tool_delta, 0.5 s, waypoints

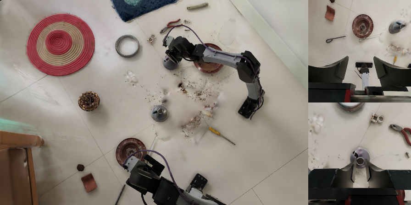R 104 1301 549, -59 73 33, 49 0 87, 29. L -30 1074 -89, -39 88 26, 58 1 82, 87. Camera 1391, 0 98 21, 100 0 0

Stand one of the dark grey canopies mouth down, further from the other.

R503508504500504501471 L500500500
